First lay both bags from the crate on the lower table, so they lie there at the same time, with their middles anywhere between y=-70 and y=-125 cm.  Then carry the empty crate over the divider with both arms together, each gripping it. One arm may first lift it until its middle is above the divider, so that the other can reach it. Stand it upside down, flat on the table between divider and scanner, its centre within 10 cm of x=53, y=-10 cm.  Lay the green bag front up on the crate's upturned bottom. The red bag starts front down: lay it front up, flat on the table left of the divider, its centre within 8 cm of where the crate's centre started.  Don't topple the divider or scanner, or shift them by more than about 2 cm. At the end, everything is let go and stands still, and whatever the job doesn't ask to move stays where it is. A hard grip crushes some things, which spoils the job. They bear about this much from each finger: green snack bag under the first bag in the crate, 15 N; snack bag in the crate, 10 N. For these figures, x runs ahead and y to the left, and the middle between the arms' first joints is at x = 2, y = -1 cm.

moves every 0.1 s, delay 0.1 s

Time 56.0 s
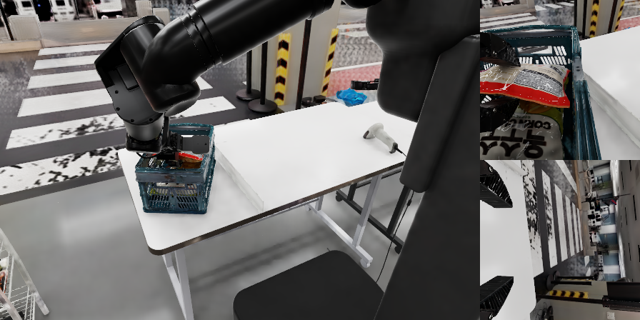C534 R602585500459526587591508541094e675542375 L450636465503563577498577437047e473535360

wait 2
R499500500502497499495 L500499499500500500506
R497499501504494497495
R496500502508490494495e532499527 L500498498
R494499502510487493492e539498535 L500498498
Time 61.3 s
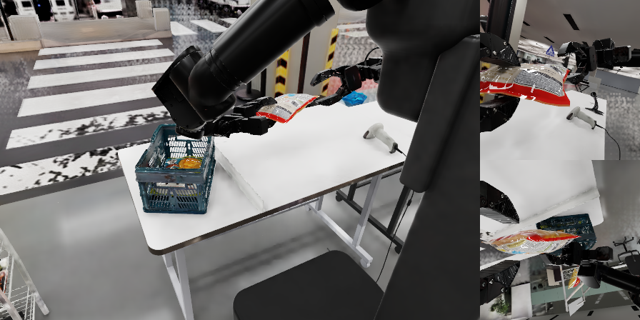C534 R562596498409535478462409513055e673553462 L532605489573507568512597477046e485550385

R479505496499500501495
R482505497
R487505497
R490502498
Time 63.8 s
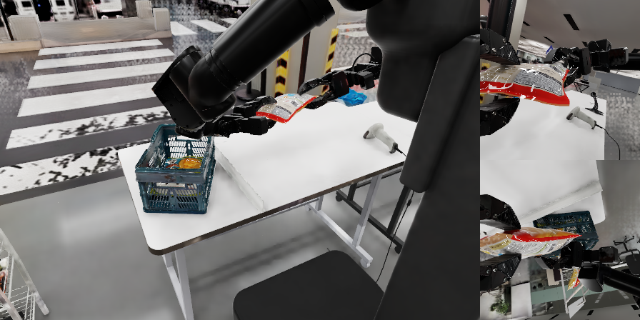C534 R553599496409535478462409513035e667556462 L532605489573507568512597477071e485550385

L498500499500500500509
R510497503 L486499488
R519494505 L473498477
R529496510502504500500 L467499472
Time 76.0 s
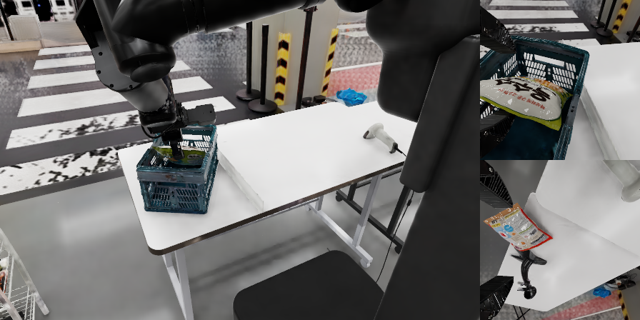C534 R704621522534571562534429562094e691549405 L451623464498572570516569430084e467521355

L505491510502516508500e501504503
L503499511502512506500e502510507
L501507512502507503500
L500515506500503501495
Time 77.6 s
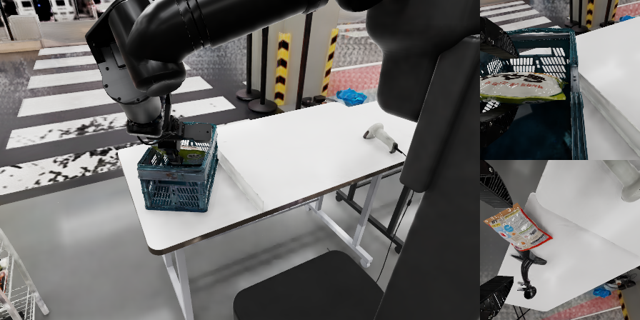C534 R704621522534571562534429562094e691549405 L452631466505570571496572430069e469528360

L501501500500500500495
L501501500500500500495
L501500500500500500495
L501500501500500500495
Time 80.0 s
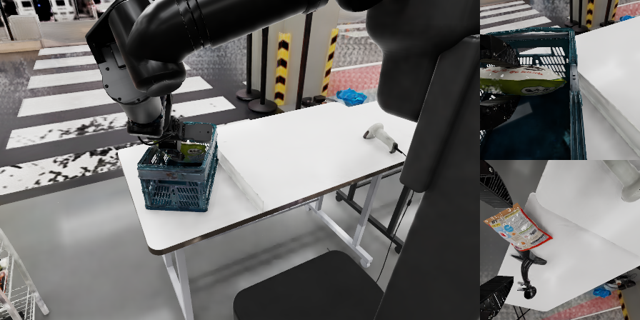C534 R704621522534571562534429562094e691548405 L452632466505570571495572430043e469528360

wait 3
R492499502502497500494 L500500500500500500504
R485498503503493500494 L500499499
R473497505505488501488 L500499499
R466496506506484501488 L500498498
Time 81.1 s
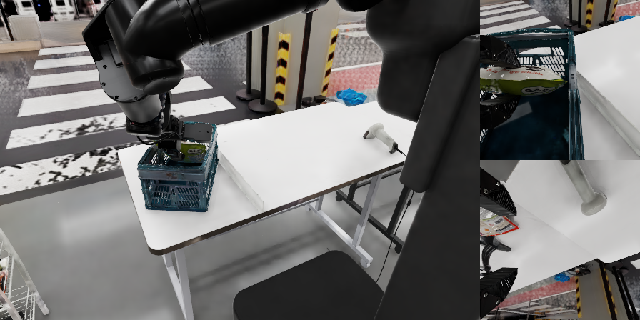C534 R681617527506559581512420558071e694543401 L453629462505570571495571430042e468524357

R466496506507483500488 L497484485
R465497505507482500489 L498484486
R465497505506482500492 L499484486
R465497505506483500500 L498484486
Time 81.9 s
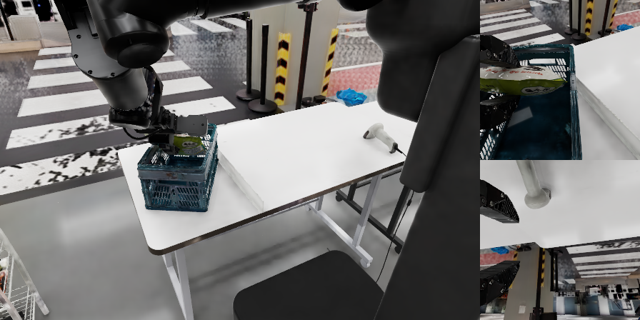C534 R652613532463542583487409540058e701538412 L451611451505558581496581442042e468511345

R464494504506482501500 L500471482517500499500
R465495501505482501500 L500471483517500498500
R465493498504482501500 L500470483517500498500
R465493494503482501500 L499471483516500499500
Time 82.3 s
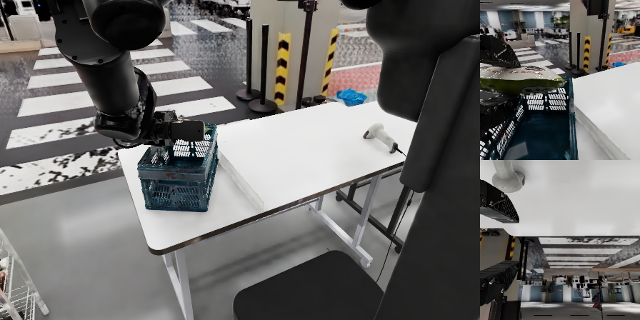C534 R639611532444536575480407531058e703536420 L452599446507537593498593463042e469507341

R465492491502482501500 L512482491512503498500
R465492488501482501500 L525492500509507498500
R465490486500481501500 L540500512506511497500
R466490484500481502500 L548506518503514496500
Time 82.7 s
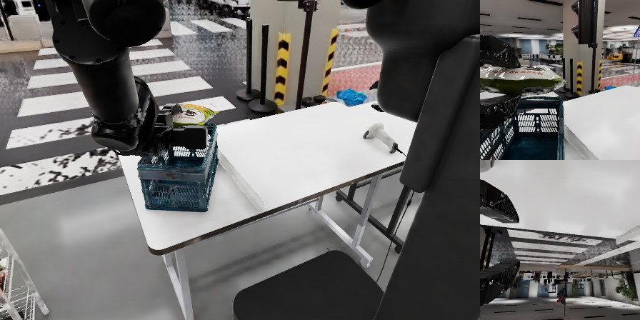C534 R623606526424534555474406522058e704533432 L465595447520523595498597477042e469509342

R466489484500481502500 L551506522503515496500
R466490482499481501500 L548504523504514497500
R466489483499481501500 L548504523504514497500
R466489483499482502500 L549505522504514497500
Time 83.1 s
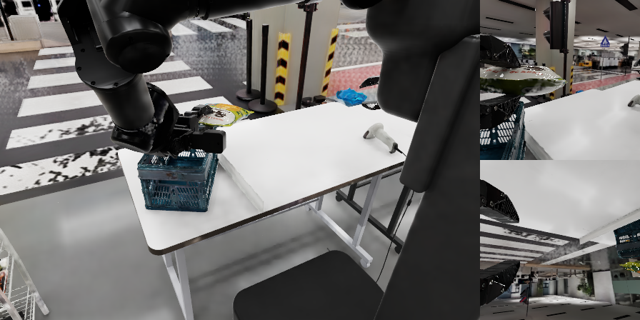C534 R609602518411533532471406516058e703531444 L487598455541517590499598482042e469519348

R465489484500482502500 L548505523504513497500e505531517
R465488484500481502500 L549505523503514497500e507532519
R465487484500481502500 L547504522503513496500
R466487485500482501500 L547505522504513497500
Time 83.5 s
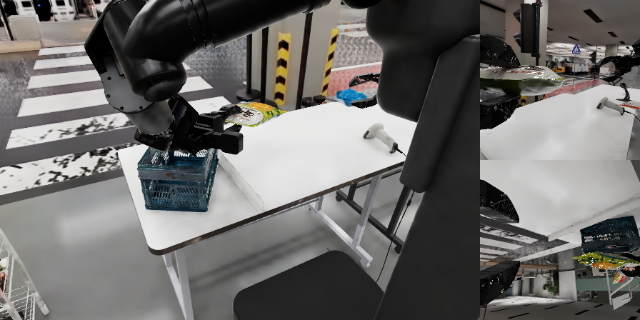C534 R597599511406532509469405510058e698533453 L506601463558512581500599486042e471530357

R465487485499482502500 L548505523504514497500
R464487485499481502500 L549505523503514496500
R468488488500484502500 L541505520503512497500
R473488491500487502500 L534504517503510498500
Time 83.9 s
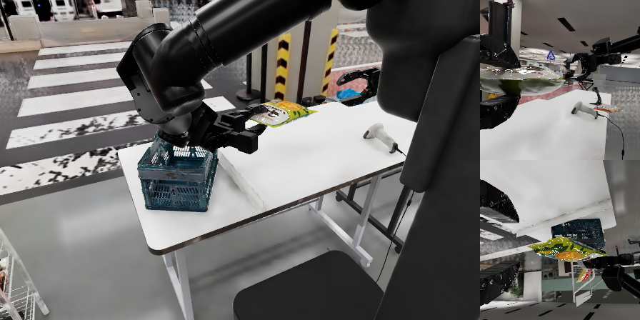C534 R585595504406530485469405504058e689538463 L526603471573505568502600490042e475540369

R480493493500490501500 L523503512502507499500
R485494495500493501500 L517502510501505499500
R492496497500496501500 L507501505
R497499499 L502499503
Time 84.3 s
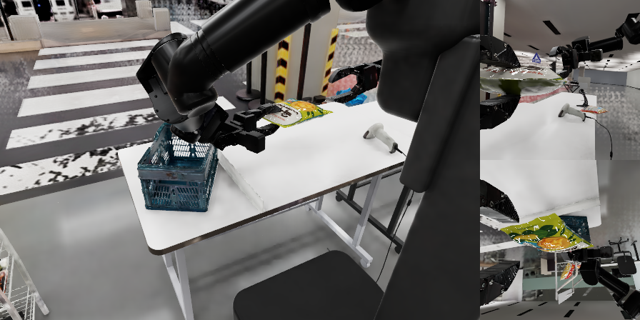C534 R579593502408529475469405500058e682540468 L534605475578503562503600492042e478544378

L498499501
R498500498 L498499501
R498500498
R499499498
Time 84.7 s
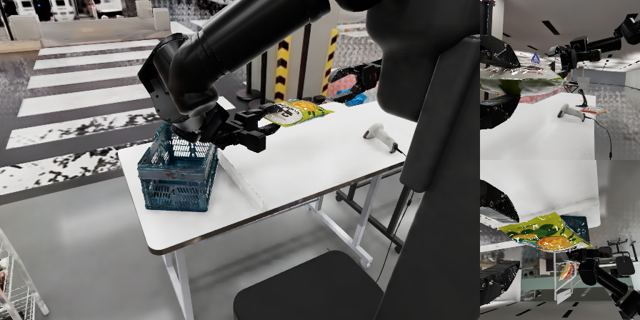C534 R579593502408529475470405500058e681541468 L534604475578503562503600492042e478544378

hold
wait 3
R496507498499501504500
R493515496499501508500
R488526494497502512500
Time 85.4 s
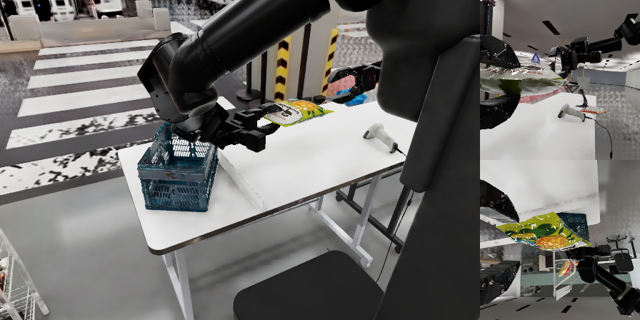C534 R577595501406523474476403501058e678544468 L534604475578503562503600492042e478544378

R483530494496502515500
R478525492497502511500
R476516494498502506500
R476507496499501503500
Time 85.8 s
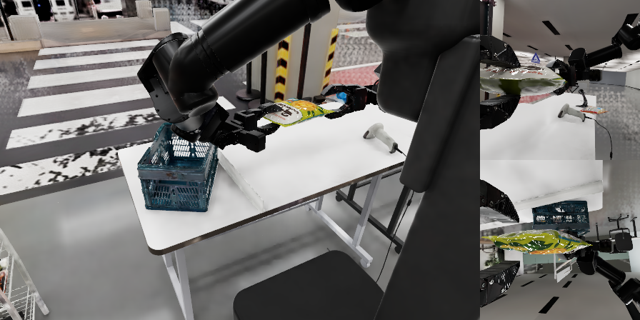C534 R568605497403506476492400506058e668552467 L534604475578503562503600492042e478544378

R474505495
R477502496
R480501496
R486501498
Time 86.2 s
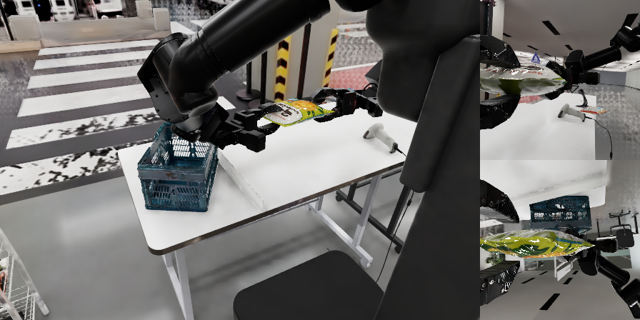C534 R561606495403506476492401506058e664555466 L534604475578503562503600492042e478544378

R488500499
R494500500501500500495
R498500500501500500495
R500501501500500500495
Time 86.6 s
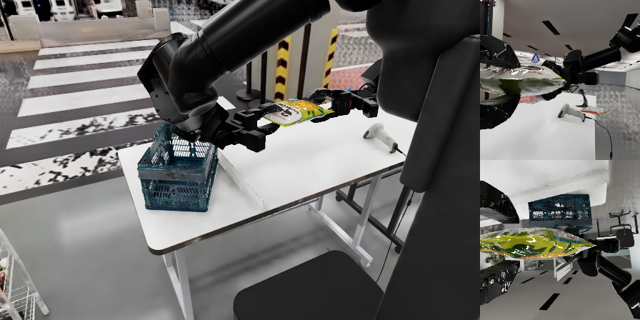C534 R558605495403505476493400506054e662556466 L534604475578503562503600492042e478544378

R500502501500500500495
R500502501500500500495
R499501500500500500495
R500501500500500500495
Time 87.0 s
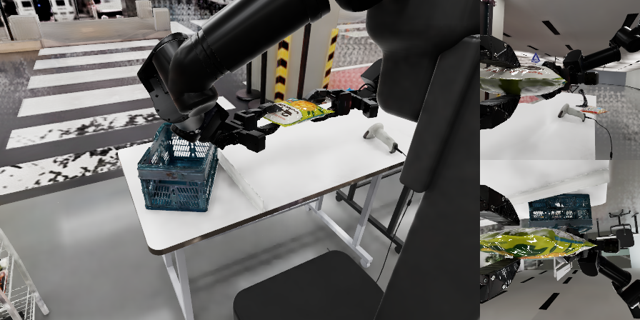C534 R558605495403505476493400506049e662556466 L534604475578503562503600492042e478544378

R500501500500500500495
R500501500500500500495
R500500500500500500495
R500500500500500500495
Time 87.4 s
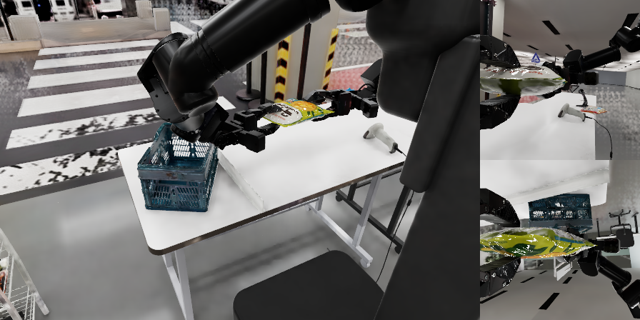C534 R558606495403505476493400506043e662556466 L534605475578503562503600492042e478544378

R500500500500500500495
R500500500500500500495
R500500500500500500495
R500500500500500500495 L501500500500500500504
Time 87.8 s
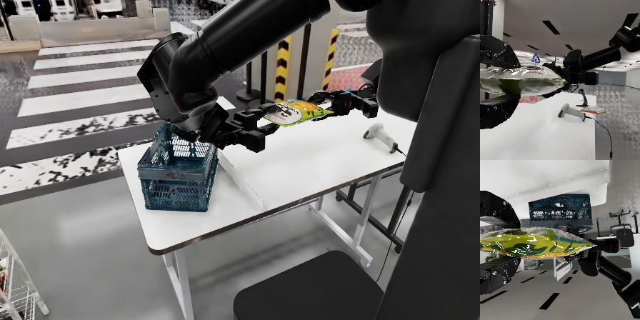C534 R558606495403505476493400506041e662556466 L533605475578503562503600492041e478544378

R500500500500500500508
hold
hold
hold
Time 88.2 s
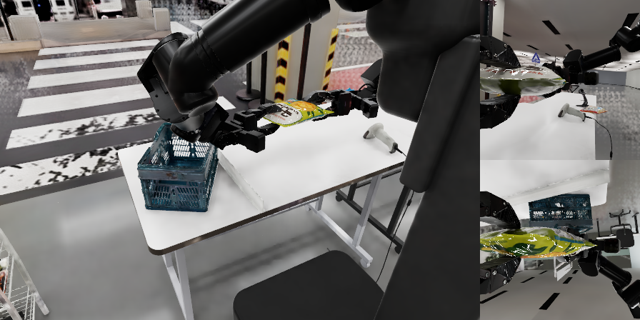C534 R558606495403505476493400506041e662556466 L533605475578503562503600492041e478544378

hold
R500500500500500500504 L500500500500500500524
L499500499500500500524
L499501499500500500519
R501499501 L498501498500500500507
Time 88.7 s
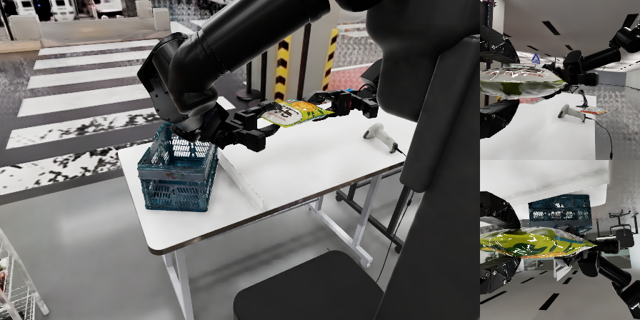C534 R558606495403506476493400506041e663555466 L534604475578502562504600492062e478543377

R511499503 L485501488
R520498505 L472502478
R530500510500505498500 L465504474
R534501513500509498500 L466504475497499502500
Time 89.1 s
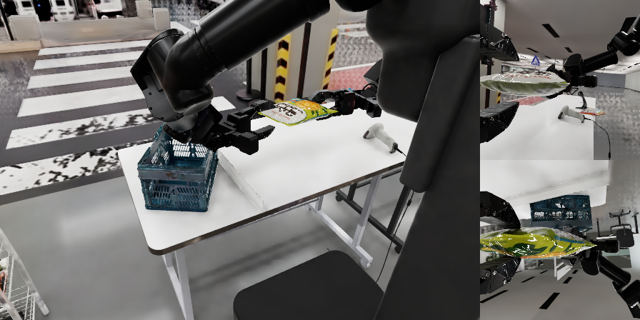C534 R564605497403506478493400506041e667554464 L526603469578501562504600493063e476541374

R541504517500514497500 L463503478492496504500
R543504519500518496500 L459503481488493506500
R546505519500519496500 L459500482487491507500
R547505518500519496500 L461500481486491507500
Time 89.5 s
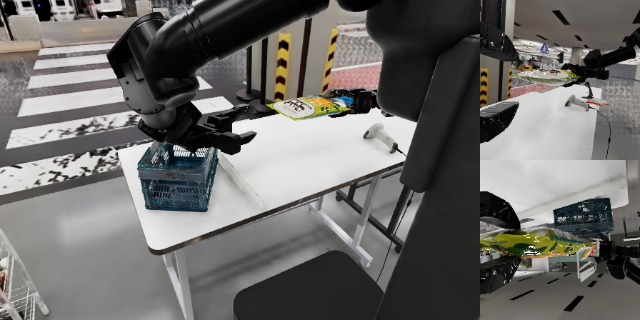C534 R583606507401511506490401508041e683550453 L508604460570519569498597475063e471531364

R546505519500519496500 L461500481485491507500
R546505518500519496500 L461500482485491507500
R546505518499519496500 L461500481485491508500
R546504518499519496500 L460500481485491508500
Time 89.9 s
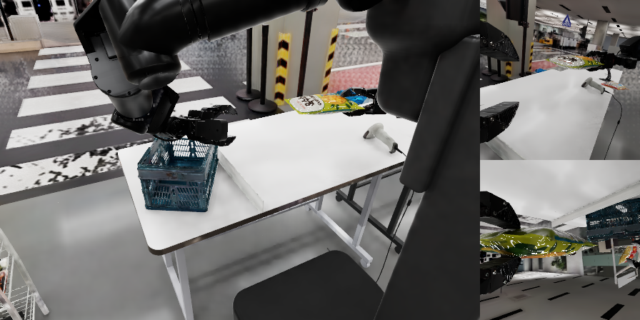C534 R599608515406515530488401511041e693546443 L494604453559539571494590456063e468521355

R546503519500519496500 L459499483485491507500
R545503519500519496500 L459499483486491507500
R545503519500519497500 L459499483486491508500
R545503520500520497500 L459499483485491508500
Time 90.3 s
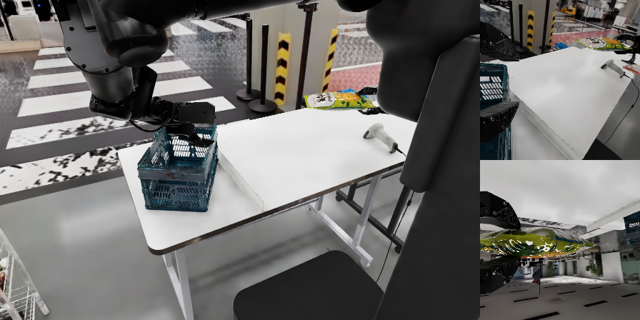C534 R617609524419520555486402515041e698543432 L477604446545559567493577436063e467511348

R546504519500520496500 L459498484486491508500
R545504517500519497500e502497479 L458498483486490508500
R546506515499518497500e501499481 L458498483485490508500
R546509513499518496500 L459498483485491508500
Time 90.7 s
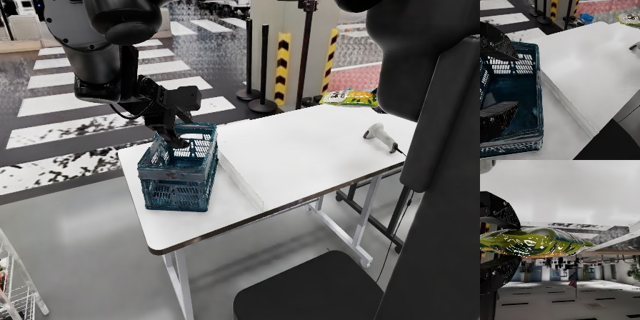C534 R636612532439524575486403520041e699543422 L460604438529578556496560420063e467505343

R548511511499518497500 L464497486488492506500
R548512509499518497500 L469498488490493505500
R551515507498518496500 L476499491493495505500
R551517505498517497500 L480498493495496504500
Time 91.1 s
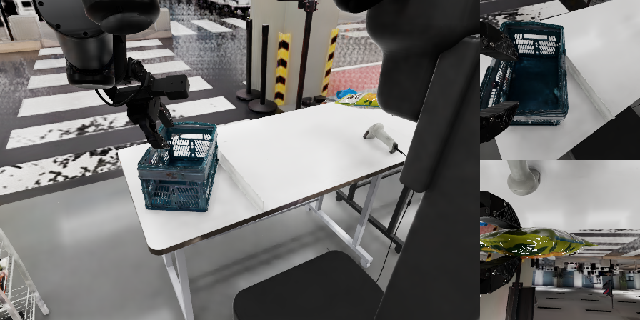C534 R658619537464529589487404526041e696546415 L448603433517588545500546411063e468502342

R552518505498517497500 L490499496497498502500
R552518506498517497500 L495499499
R551516506498517497500 L497500499
R551516506498518497500 L497500499
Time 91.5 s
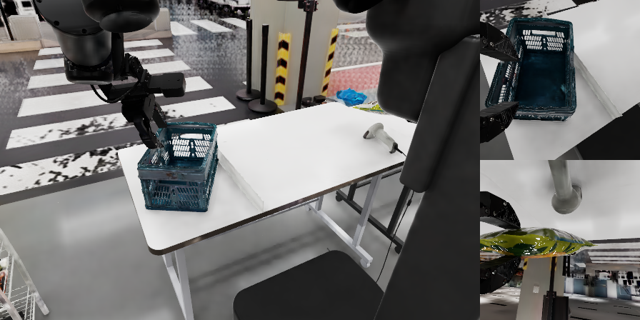C534 R677625538485533593489406532041e692549413 L447603432516588544500544410063e468502342

R551517506498518497500 L497500499
R550517506498517497500e491511510 L497500499
R551516506498517497500 L498500499
R549517506498516496500
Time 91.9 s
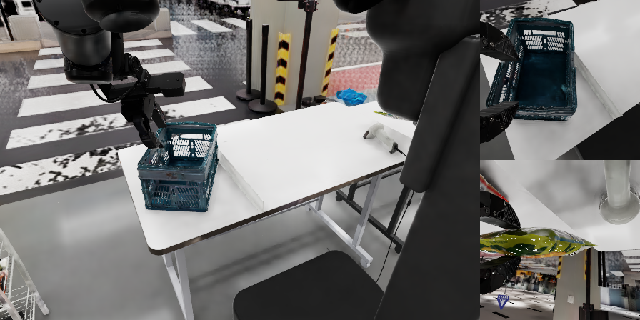C534 R701634540514537592494408538040e687554416 L446603432516588544501544410063e468502342

R543515505499515497500
R537513504499513498500
R526509504499509499500
R520506504499507499500
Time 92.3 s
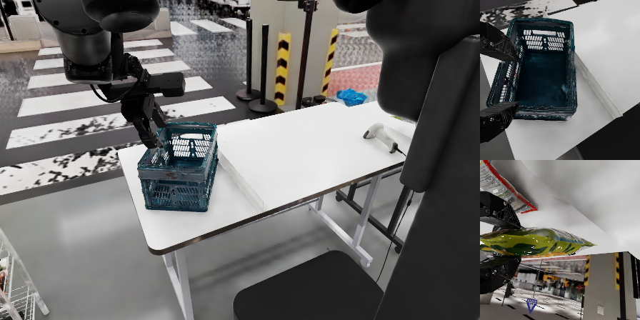C534 R713639542528538588497408540040e684558420 L446603432516588544501544410063e468502342

R510502502500503499500
R503500501
hold
hold
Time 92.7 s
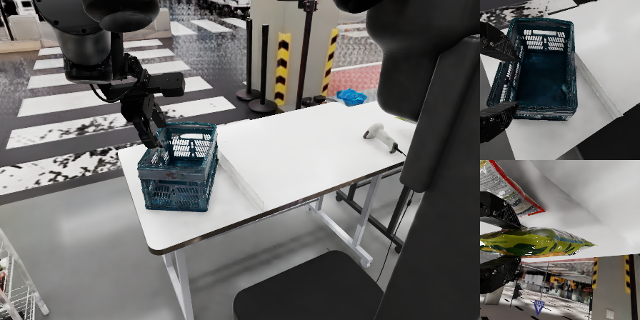C534 R716640542531538587498409540040e682559424 L446603432516588544501544410063e468502342

R500498501
R500498501
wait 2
R500514501
R500529501
R500527499
R500527500
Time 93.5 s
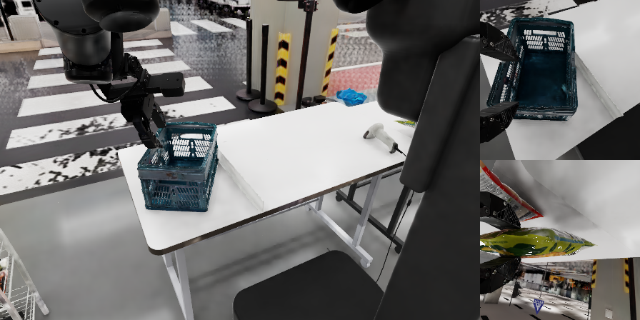C534 R716647542531537587497408540040e679561429 L446603432516588544501544410063e468502342

R500533501
R500524499
R501517500
R500517501
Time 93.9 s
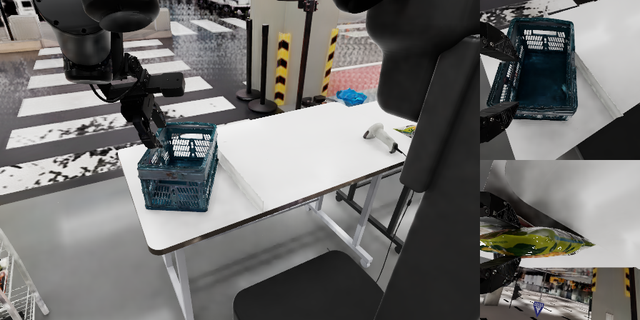C534 R716656542531537588498408540040e672563441 L446603432516588544501544410063e468502342

R500513501499501500521
R502507499498502500521
R502505497499500500516
R500504499499500500507
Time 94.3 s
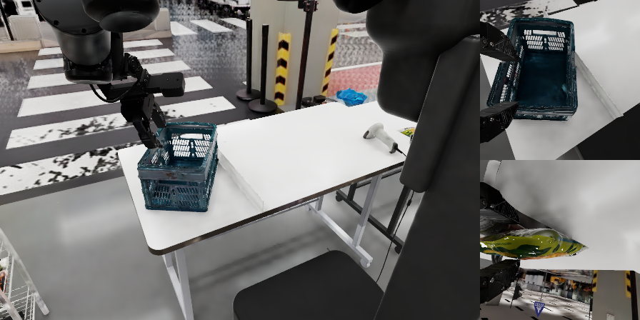C534 R716660542531538587498409540059e669562447 L446603432516588544501544410063e468502342

R501504499492500502500
R500505497485500505500
R497500487486500506500
R494495482491499504500
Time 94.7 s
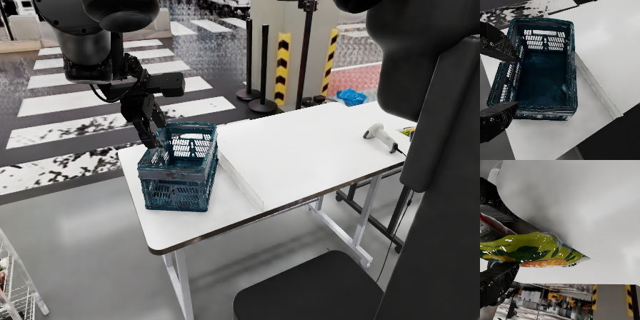C534 R715661540529554579504417555062e675562436 L446603432516588544501544410063e468502342

R492495474495499502500
R490493470
R489489468498502501532
R489482472498503502532
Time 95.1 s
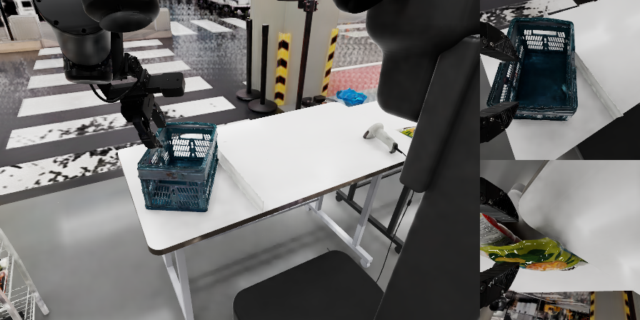C534 R711657529529557577506419558076e681559420 L446603432516588544501544410063e468502342

R489464483498506505525
R490451488496509507510
R489441494496510508500e516481474
R489441495496510508500e515482482
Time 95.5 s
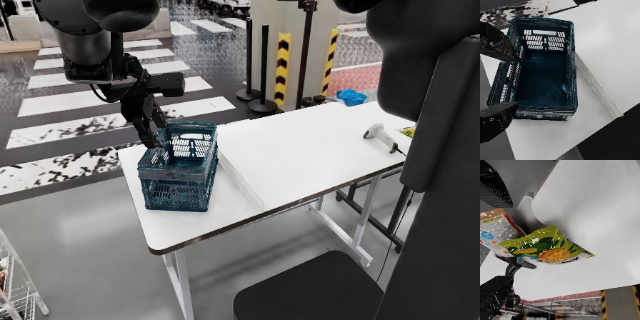C534 R707638524533565568522424562094e686554408 L446603432516588544501544410063e468502342

R488442495496509507500
R488442495496510507500
R492464499499505504500
R496486503
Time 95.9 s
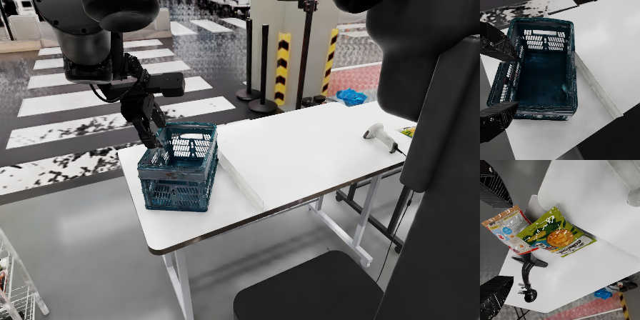C534 R704620523534570563534429561094e689550405 L446603432516588544501544410063e468502342

R501502497
R500502498
R500502498
R500502498
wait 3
R490498503500497499475 L499506497496500499500
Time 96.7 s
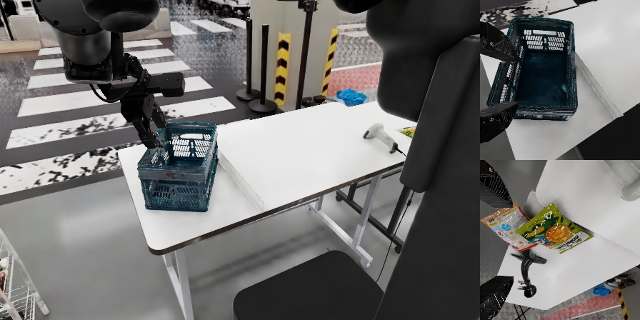C534 R704621522534570563534429562094e690549405 L446603432516588544501544410063e468503343

R480495506501493498475 L499512495491501499500
R464490511503487497479 L500520496486502498500
R454488514504483495491 L499524495482502498500
R448488514504482495500 L499527495482502498500
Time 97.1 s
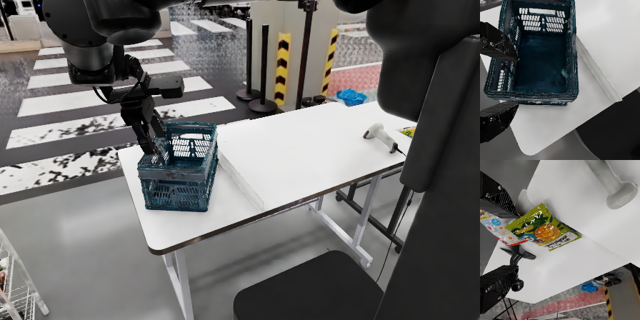C534 R692617526527566570520425563069e691548406 L446611427519596523499524403063e466509349

R448488514504482495500 L499527496483502498500
R448487514504481495500 L501531497486502498500
R448487514504481495500 L503535498490501499500
R449487514504482495500 L506539497494500499477
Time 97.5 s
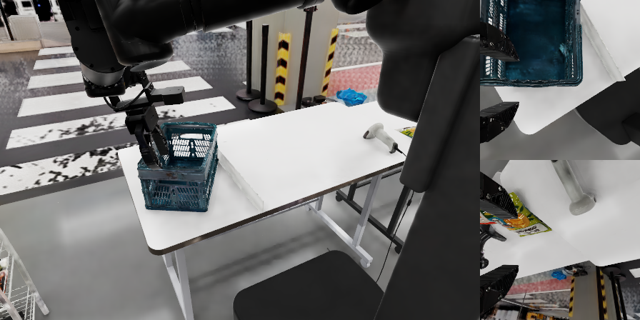C534 R668612532510560579495420560069e695546411 L446626426521598502496503400061e466521362

R448487514504482495500 L508541498498500499477
R448486515505482495500 L507535497499500500482
R448487515505482495500 L506526497499500500493
R449487515504482495500 L505517499
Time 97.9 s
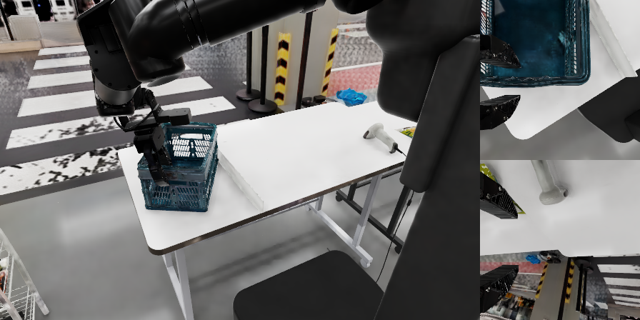C534 R650607537496555584477418553069e697545418 L448637426521598501496502400041e468527367

R449487515504482495500 L505513498
R457488513504484495500 L503508499499500499460
R463490510503487496500 L502504499499500499460
R474493508503491497500 L501501500500500500471
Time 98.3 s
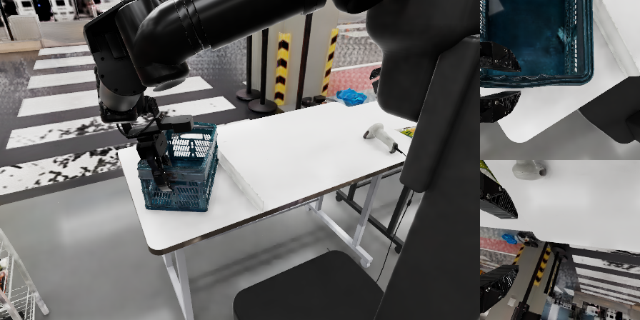C534 R631602542479551584460418540069e698544427 L449640425522598500496501400012e469529368

R480494507502493498500 L501500501500500500489
R490497504501496499500 L501500500500500500490
R497497502 L501501500500500500490
hold
